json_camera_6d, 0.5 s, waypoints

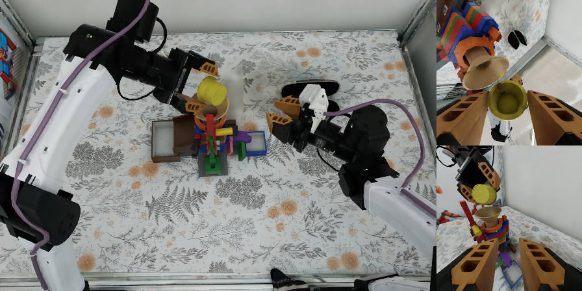R 118 -70 714, -82 -46 34, 57 -73 38, 29. L -23 -111 680, 78 19 59, 41 -88 -25, 54. Camera 845, -1 -42 -91
{"right": {"position": [0.118, -0.070, 0.714], "rotation": [-0.077, -0.500, -0.863, 0.566, -0.734, 0.375], "gripper": 0.029}, "left": {"position": [-0.023, -0.111, 0.680], "rotation": [-0.475, -0.434, 0.765, 0.406, -0.880, -0.248], "gripper": 0.054}}

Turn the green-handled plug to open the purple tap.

{"right": {"position": [0.118, -0.071, 0.714], "rotation": [-0.075, -0.495, -0.866, 0.566, -0.736, 0.371], "gripper": 0.030}, "left": {"position": [-0.023, -0.110, 0.686], "rotation": [-0.376, -0.312, 0.873, 0.337, -0.923, -0.184], "gripper": 0.043}}
